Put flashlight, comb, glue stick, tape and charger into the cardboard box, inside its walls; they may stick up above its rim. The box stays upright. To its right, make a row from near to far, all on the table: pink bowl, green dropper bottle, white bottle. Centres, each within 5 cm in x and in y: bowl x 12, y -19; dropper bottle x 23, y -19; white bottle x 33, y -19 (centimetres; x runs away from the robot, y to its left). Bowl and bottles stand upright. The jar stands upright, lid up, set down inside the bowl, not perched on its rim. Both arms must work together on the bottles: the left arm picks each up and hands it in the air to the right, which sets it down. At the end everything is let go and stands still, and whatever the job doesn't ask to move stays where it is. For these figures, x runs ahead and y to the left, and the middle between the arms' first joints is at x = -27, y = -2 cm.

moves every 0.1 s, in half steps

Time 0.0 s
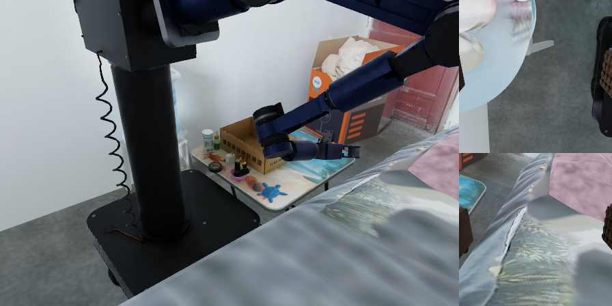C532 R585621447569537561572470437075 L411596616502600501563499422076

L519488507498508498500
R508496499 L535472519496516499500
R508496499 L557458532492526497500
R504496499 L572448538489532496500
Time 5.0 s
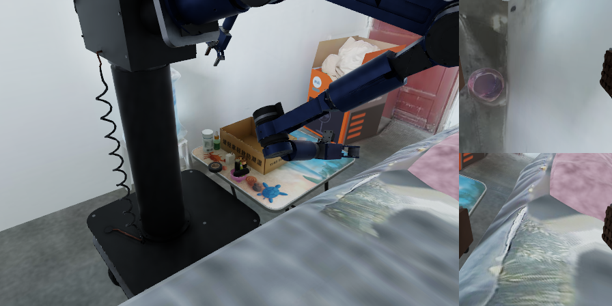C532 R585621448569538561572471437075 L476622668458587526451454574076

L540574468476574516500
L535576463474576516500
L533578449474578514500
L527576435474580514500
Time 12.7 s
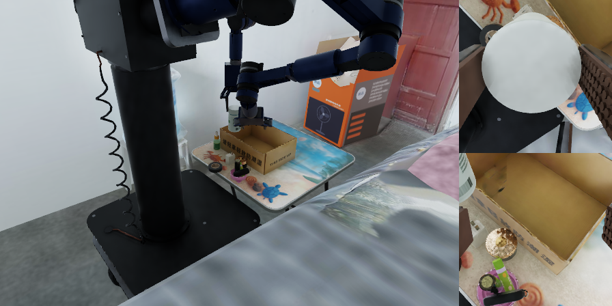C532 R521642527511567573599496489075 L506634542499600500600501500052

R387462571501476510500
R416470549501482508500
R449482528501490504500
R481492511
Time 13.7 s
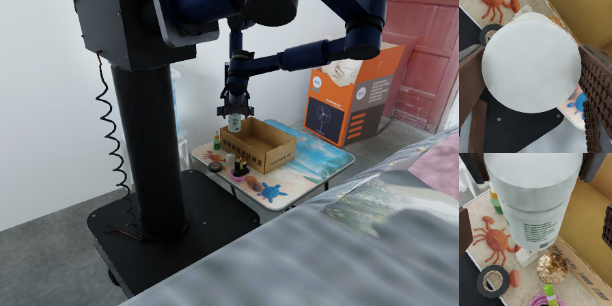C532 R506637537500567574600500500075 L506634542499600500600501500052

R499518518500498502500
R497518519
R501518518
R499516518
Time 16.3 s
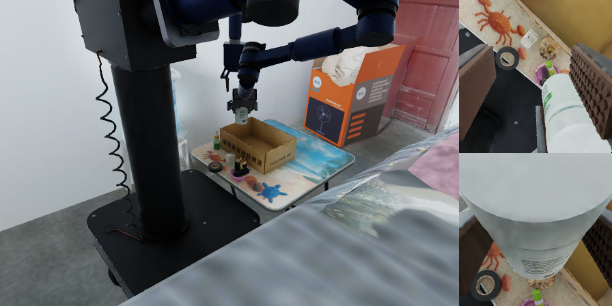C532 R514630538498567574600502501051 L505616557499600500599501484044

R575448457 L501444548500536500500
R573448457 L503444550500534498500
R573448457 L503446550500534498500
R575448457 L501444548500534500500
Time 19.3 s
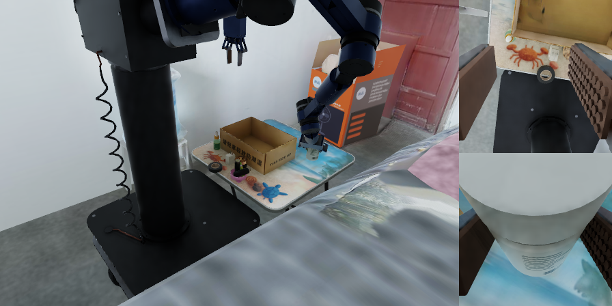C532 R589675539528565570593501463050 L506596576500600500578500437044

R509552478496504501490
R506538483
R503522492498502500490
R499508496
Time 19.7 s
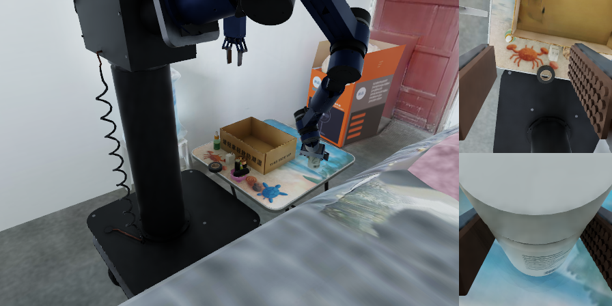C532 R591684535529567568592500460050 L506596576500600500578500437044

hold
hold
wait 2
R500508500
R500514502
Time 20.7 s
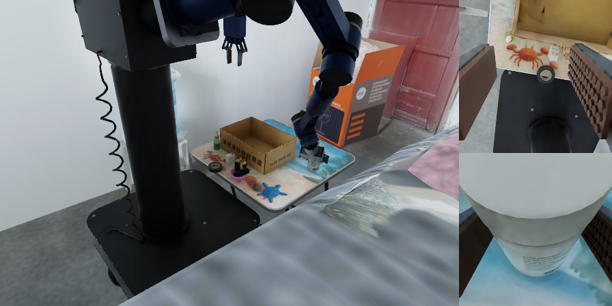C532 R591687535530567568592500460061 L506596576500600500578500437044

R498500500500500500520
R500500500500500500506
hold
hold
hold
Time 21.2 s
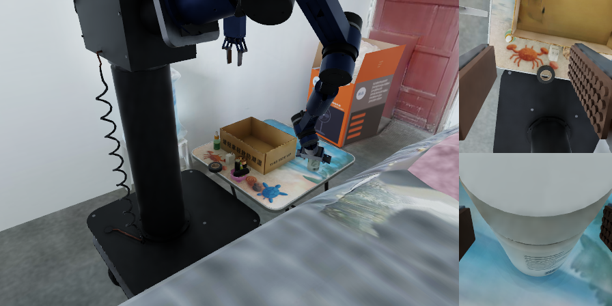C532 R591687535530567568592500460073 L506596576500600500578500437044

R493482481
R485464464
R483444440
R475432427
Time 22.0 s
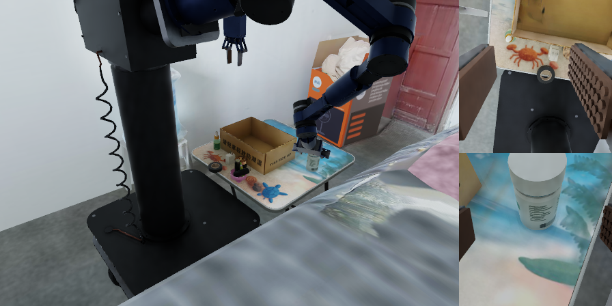C532 R583670519529567569592501460073 L506596576500600500578500437044

hold
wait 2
L501518504500502500500
L502566512502510500500
L495626521502520500500
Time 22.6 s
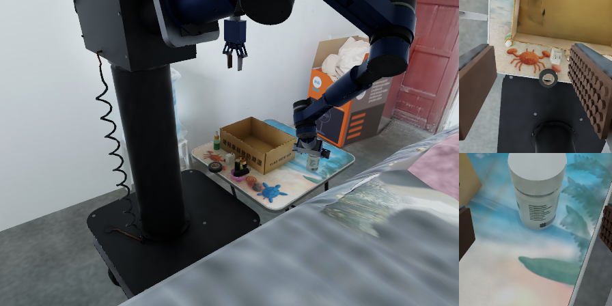C532 R583670519529567569592501460073 L506601576500600500576500434044

L481676521500530502500
L460708518500536502500
L438718507500540502500
L418710494501542504500
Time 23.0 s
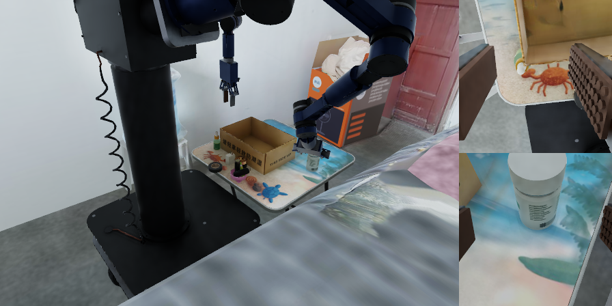C532 R583670519529567569592501460073 L498647580501600501552501414044

L412682480499538504500
L422640475496530503500
L447584482498518502500
L476532491500506502500
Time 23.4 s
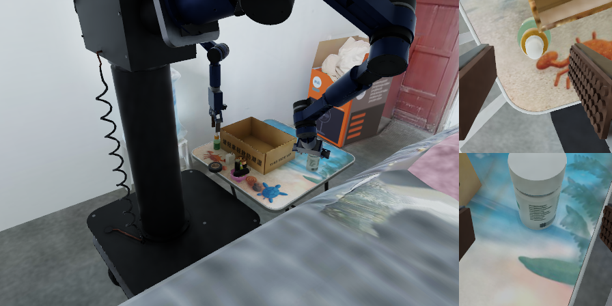C532 R583670519529567569592501460073 L485671577499600500535500406044

L495506497
hold
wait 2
L502510500498502500500
L504518499
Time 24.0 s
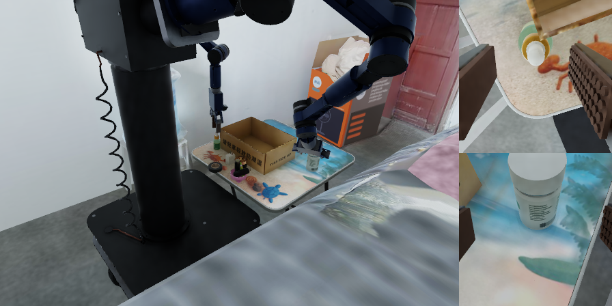C532 R583670519529567569592501460073 L485673577499600500534500406044

L502522500
L500524498
L500524498
L500522498
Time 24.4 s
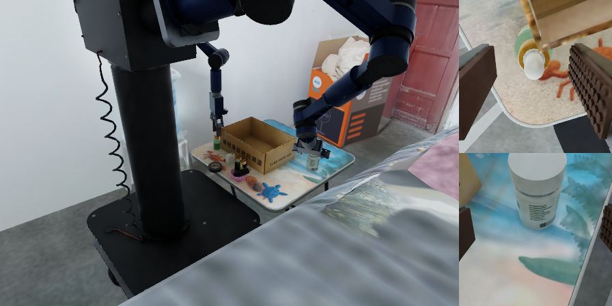C532 R583670519529567569592501460073 L486677577499600500534500406044

L500522498
L498524498
L498514498500500500468
L498504500500500500468
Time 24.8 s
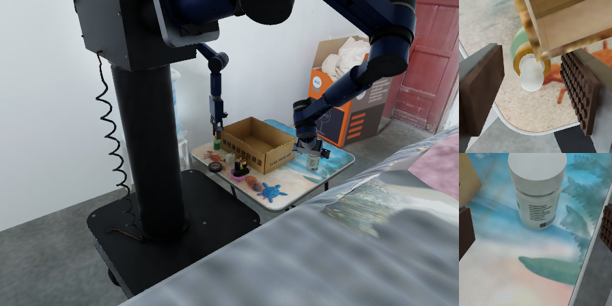C532 R583670519529567569592501460073 L486681576499600499534500406028

L500500500500500498477
L500500500500500500492
L500500500500500500492
L500500500500500500492
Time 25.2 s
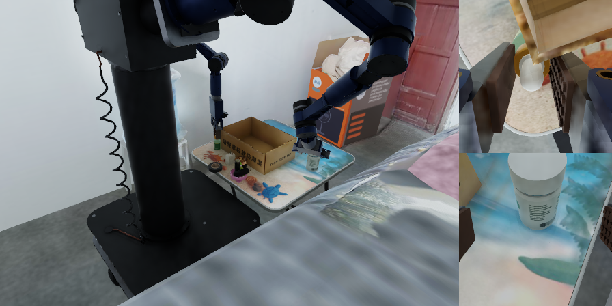C532 R583670519529567569592501460073 L486681576500600499534499406020

R494494503 L498490500
R488488504 L500480498
R475476506 L498454500
R465466507 L496434501
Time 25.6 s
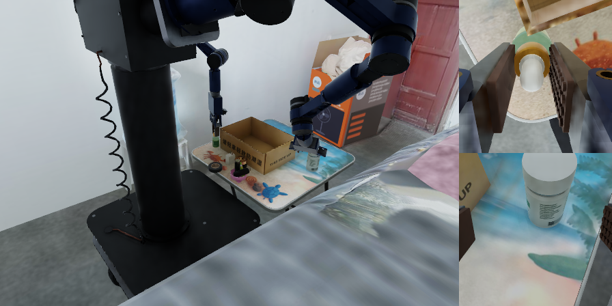C532 R578667519529567568592501460073 L484675575499600499534499406020

R451450511500498500500 L496410503
R441440515 L494392501
R440438517500498500496 L513390490500492498490
R438440515 L529396478500484498490
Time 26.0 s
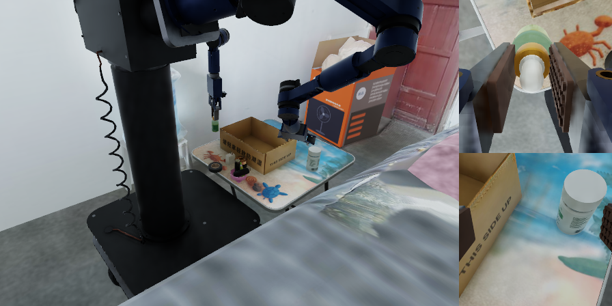C532 R566655522528567568592501461073 L485654574500600499538499408020

R438440515500496500495 L552412458500474500490
R438438515 L571428445500466500490
R440438517 L578436436500466498490
R436438517500498502500 L576438436502464498490
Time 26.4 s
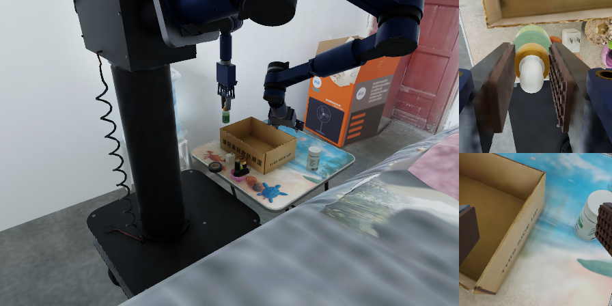C532 R555642524528567568592500462069 L499639563500600499561500421020

R438438515500496502495 L574438437502464500490
R438438515500496500495 L574438437500466500490
R438440517500496500494 L576438436500464498490
R434438518 L576438436500464498490
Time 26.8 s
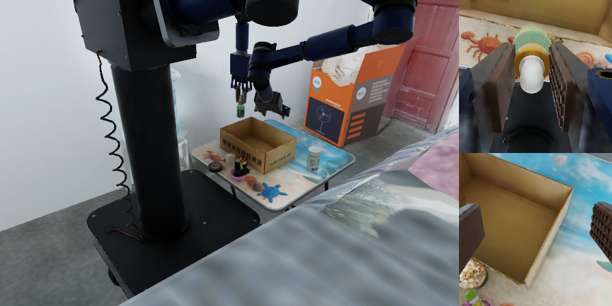C532 R542629527526568569593500464064 L514626551500600500581500441020

R436438517 L574438437500464500490
R434438518502496500500 L574440437500464500490
R445448514 L563450446500472500490
R455458511 L548460457500478500490
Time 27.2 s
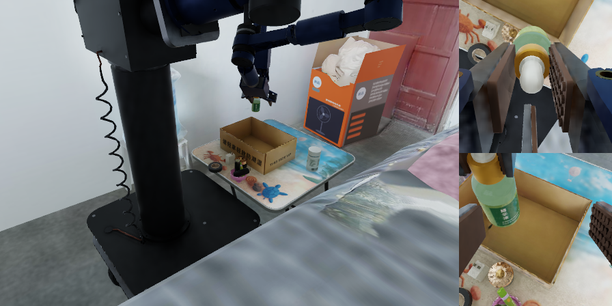C532 R531619530525567569594500466063 L527616540500600500592500460020

R477478507 L525478476500488498490
R492494503 L507494491
hold
hold
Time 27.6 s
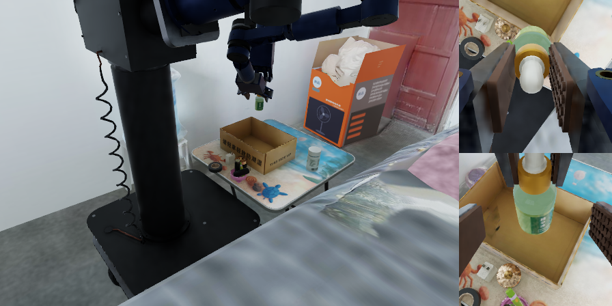C532 R527615531525567570594500467063 L530613537500600500594500465020

hold
R501508508
R502516514
R504520516
R504518516
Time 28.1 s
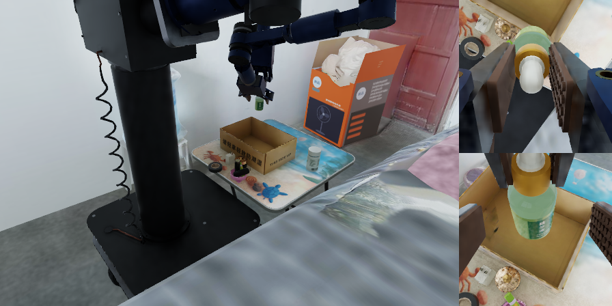C532 R529619534525567570594501466063 L530613537500600500594500465020

R506518515
R507518517
R507518517
R505516518
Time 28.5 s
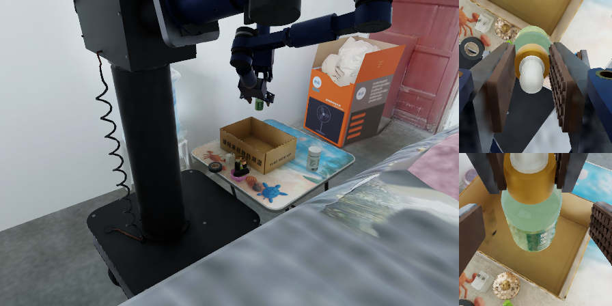C532 R530622537525567570594501466063 L530613537500600500594500465020

R503510510500500500460
R500502502500500500460
R500500500500500500470
R500500502500498500489
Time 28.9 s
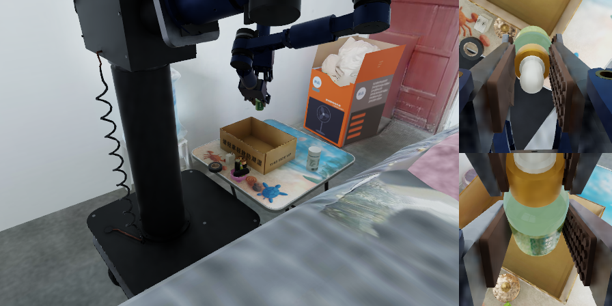C532 R530623538525567570594501466032 L530613537500600500594500465020

R500500500500500500492
R500500500500500500492
R500500500500500500492
L500500500500500500518
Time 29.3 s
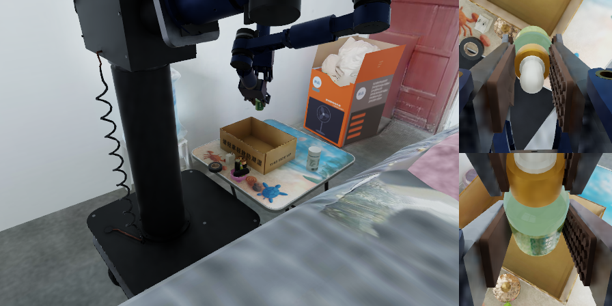C532 R530623538525567570594501466032 L530613537500600500594500465021

L500500500500500500518
L500500500500500500514
hold
hold
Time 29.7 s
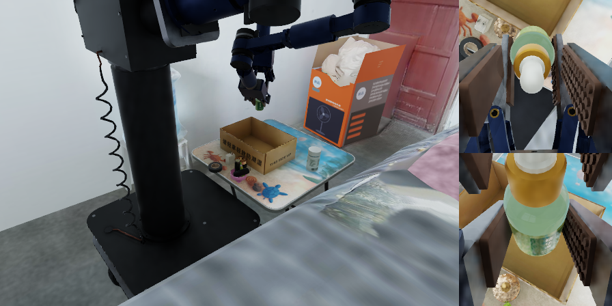C532 R530623538525567570594501466032 L530613537500600500594500465036

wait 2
R500490500 L504484512
R500480500 L509468523
R509464493 L516446538500500500540
R518454485 L519432550500500500540
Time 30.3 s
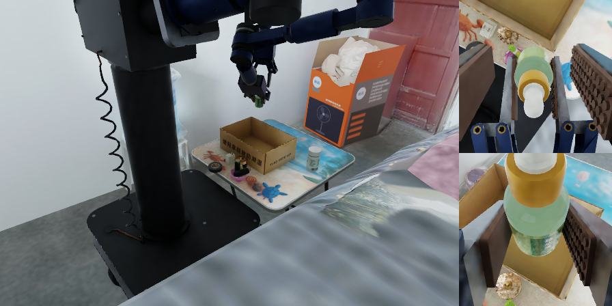C532 R529620537524567570594501466032 L531607541500600500594500465046

R528458482 L519444546504512497529
R533468477 L515460536507526495510
R522484485 L507480519504516497500
R508496497 L501494504
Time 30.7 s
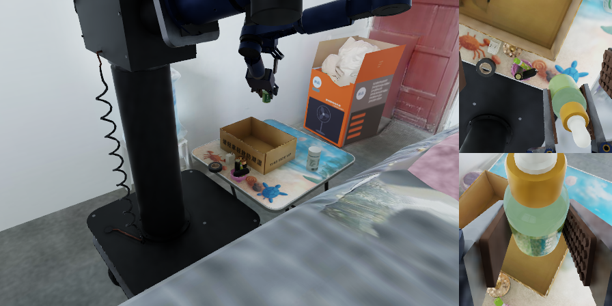C532 R536613533525567570594501466032 L534598548502600502589499454075

hold
hold
R505504505
R519518519504504501490
R538538537509508505490
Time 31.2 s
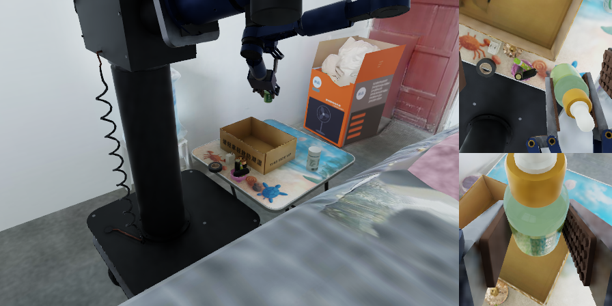C532 R539615537526565571593502464032 L534598548502600502589499455075

R555562546511510504490
R571584546512512502490
R578604533510510503490
R583624514506508501490
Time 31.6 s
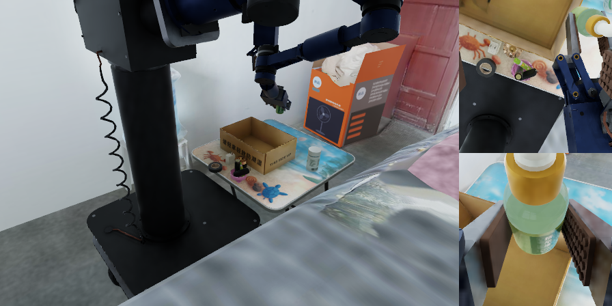C532 R554633546530560575591507458031 L534598548502600502589499455075

R584642492502506498490
R576654467
R564658442493500497490
R551654422487496496490
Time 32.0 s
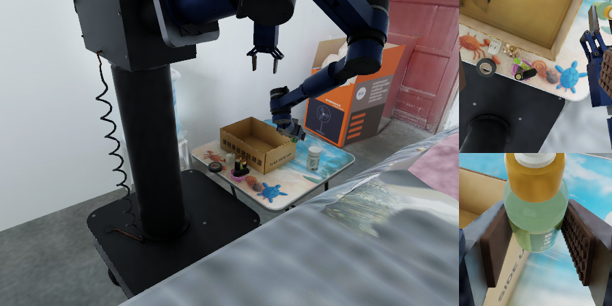C532 R570665538531561573590505457031 L534598548502600502589499455075

R538642414486494498490
R528622415486496500490
R516592429488498500490
R507552454494498499490
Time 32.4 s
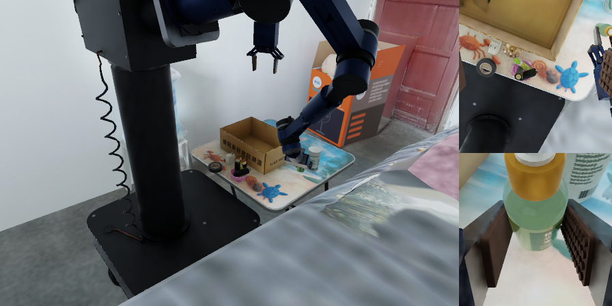C532 R575688522530567568591500460031 L534598548502600502589499455075

R501520482
R499504496
hold
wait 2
R498508500
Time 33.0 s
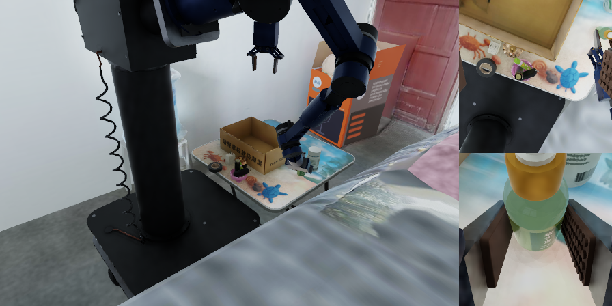C532 R575689521530567568592500460031 L534598548502600502589499455075

R498516500
R498516500
R498514498
R500508500498500500525
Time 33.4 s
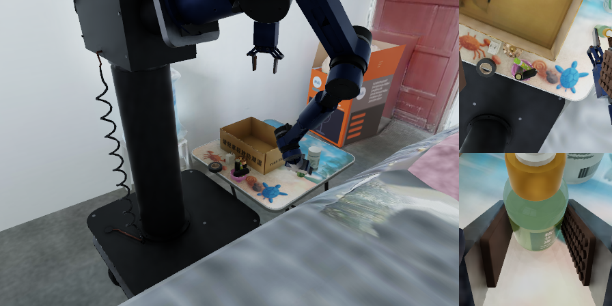C532 R575692521530567568592500460033 L534598548502600502589499455075

R498502500498500500525
R500498500500500500520
R500500500500500500505
hold
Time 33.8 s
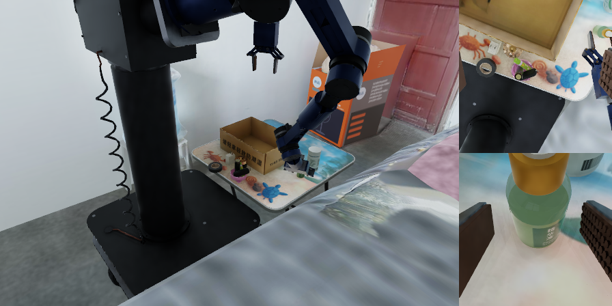C532 R574692521529568568592500460054 L534598548502600502589499455075

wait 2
R493482481
R485464464
R481446442500500500513
R473432427500500500513
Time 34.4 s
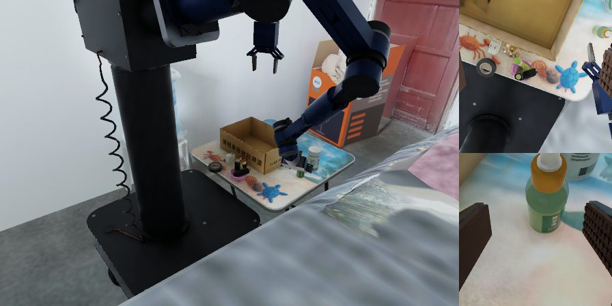C532 R569683513529567569592501461060 L534598548502600502589499455075

R478442434500500500518
R484456448500500502511
R494478471500500500507
R501494492
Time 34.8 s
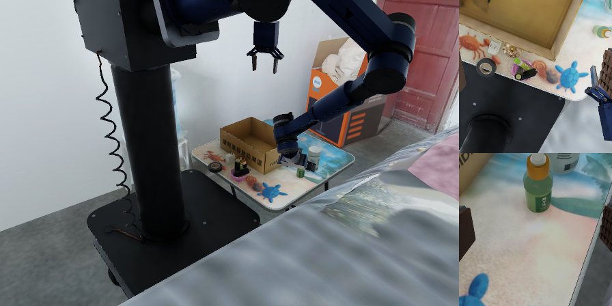C532 R567675504529567568592501460073 L534598548502600502589499455075

hold
hold
hold
L499512504502502500500
L492544513506502501500
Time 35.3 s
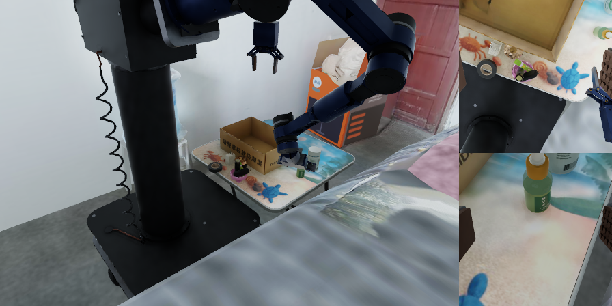C532 R567675504529567568592501460073 L534599550502600503589500454075

L479586523508502503500
L466624529510506503500
L450650532513510504500
L437668525513512504500
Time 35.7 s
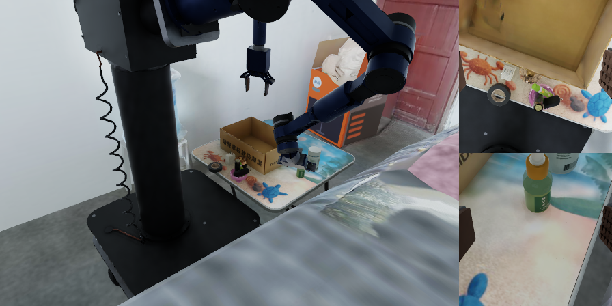C532 R567675504529567568592501460073 L526626556501599512586505450075

L423680511510514503500
L410680495508518503500
L401672476504522501500
L397660458500524500500
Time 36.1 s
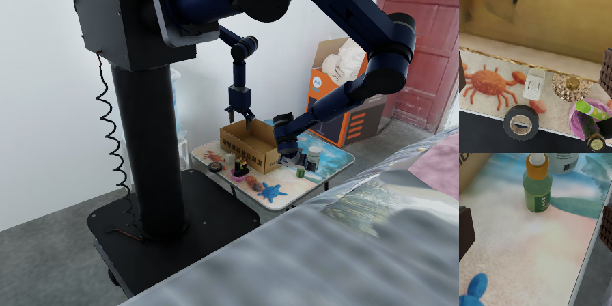C532 R567675504529567568592501460073 L512658556503598518580508440075

L397642442496524499500
L401620430493522497500
L409598428492520497500
L423574430492516497500
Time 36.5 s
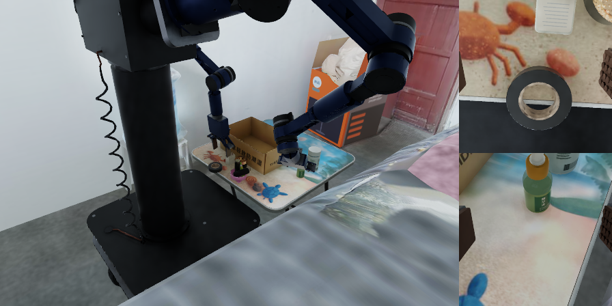C532 R567675504529567568592501460073 L490686541509599512568503426075

L442550446493510497500
L465528465496506499500
L486510486
L498502498
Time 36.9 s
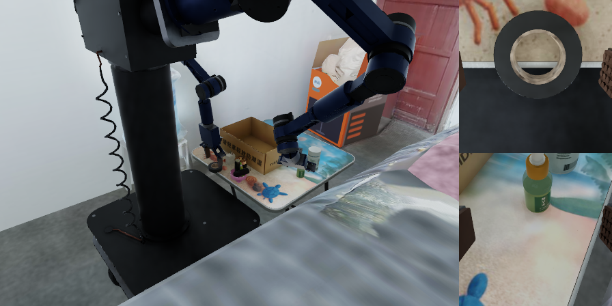C532 R567675504529567568592501460073 L484691535510599509565500424075

hold
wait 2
L499508496
L501516494
L501520496
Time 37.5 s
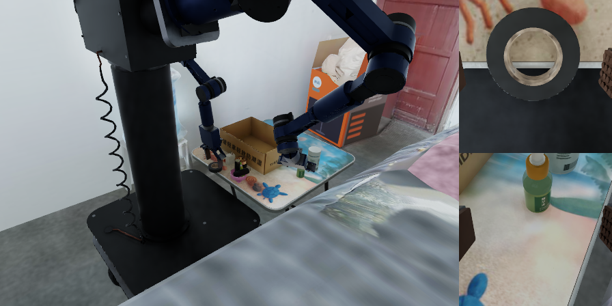C532 R567675504529567568592501460073 L485693534510599509565500424075

L502522498
L500522500
L500520500
L500512502500500500477
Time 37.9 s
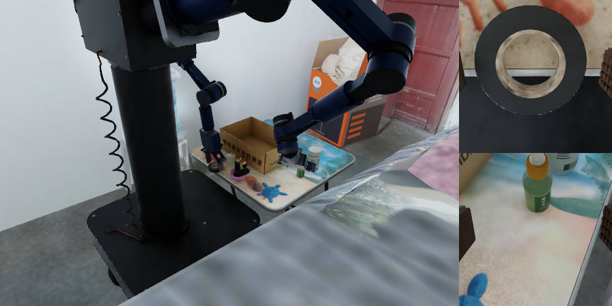C532 R567675504529567568592501460073 L485697534510599509565500424072

L500504500498500500477
L500500500500500500483
L500500500500500500493
L500500500500500500493
L500500500500500500493
L500476500
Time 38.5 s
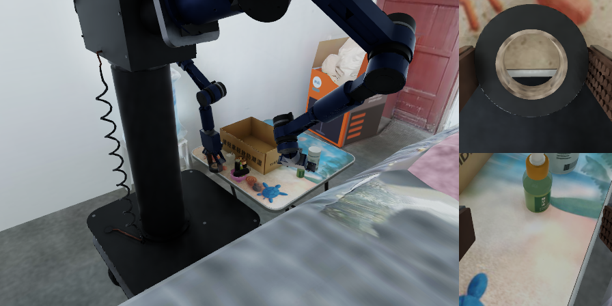C532 R567675504529567568592501460073 L485697534511599508564500424060

L500452500
L509426509
L514408514
L533412536
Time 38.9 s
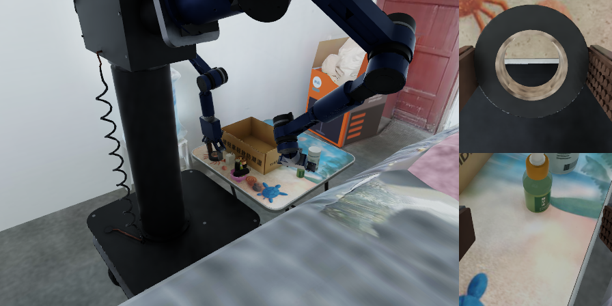C532 R567675504529567568592501460073 L486683535510599508564500424060

L548424552
L560434564
L562440566
L562444568
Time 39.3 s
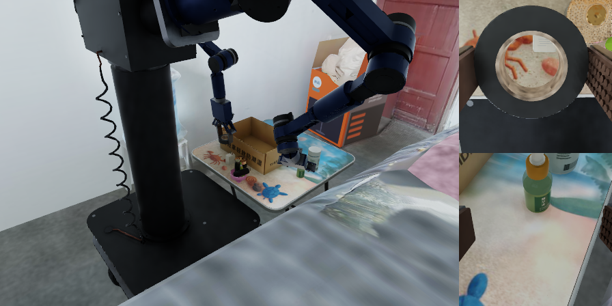C532 R567675504529567568592501460073 L498668548510599508564500423060

L562444566
L564442565
L562442566
L550454553
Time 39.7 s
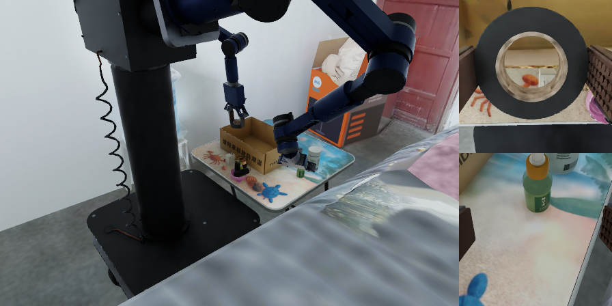C532 R567675504529567568592501460073 L510657561510599508564500423060

L540466541
L519482521
L505494507
hold
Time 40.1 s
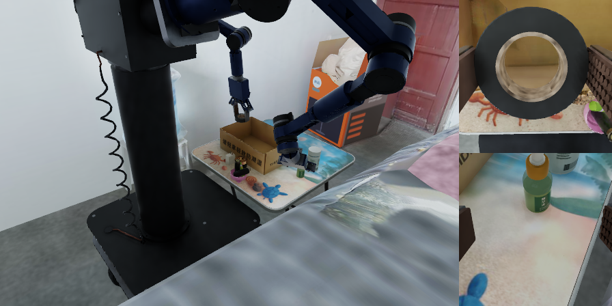C532 R567675504529567568592501460073 L514653565511599509564500423060

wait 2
L508518501500500498490
L523562505497500492490
L532614510496500484490
L522646515499500482490
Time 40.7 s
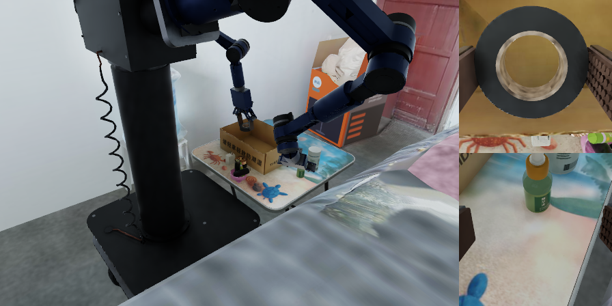C532 R567675504529567568592501460073 L520665567517598507564494424060

L502648516502502484490
L488626512502502488490
L483580507501502494490
L488532500
